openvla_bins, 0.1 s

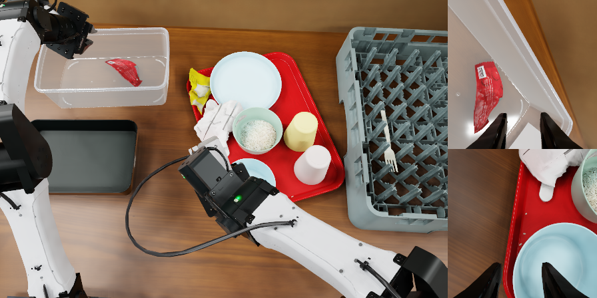R -4 65 747, -8 -13 99, 90 -44 2, 31. L -313 -266 845, 22 -21 95, 46 -84 -29, 25. Camera 817, 0 -41 -91

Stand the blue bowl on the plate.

128 128 128 128 129 128 85 128 128 128 128 128 128 67
